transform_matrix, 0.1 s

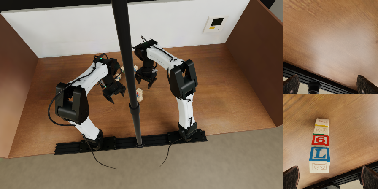R 292 -41 159, -23 16 -96, -61 -79 2, 69. L 223 120 141, -21 -17 -96, 62 -79 0, 70. Camera -196 8 865, 51 -3 -86, -9 -100 -1
right matrix: 0.757 -0.612 -0.229 0.292 -0.592 -0.790 0.157 -0.041 -0.277 0.016 -0.961 0.159; gripper: 0.069
left matrix: 0.757 0.617 -0.214 0.223 0.594 -0.787 -0.166 0.120 -0.271 -0.002 -0.963 0.141; gripper: 0.070

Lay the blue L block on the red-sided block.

right matrix: 0.773 -0.597 -0.215 0.286 -0.575 -0.802 0.162 -0.041 -0.269 -0.002 -0.963 0.167; gripper: 0.070
left matrix: 0.758 0.617 -0.212 0.223 0.594 -0.787 -0.167 0.120 -0.270 0.001 -0.963 0.141
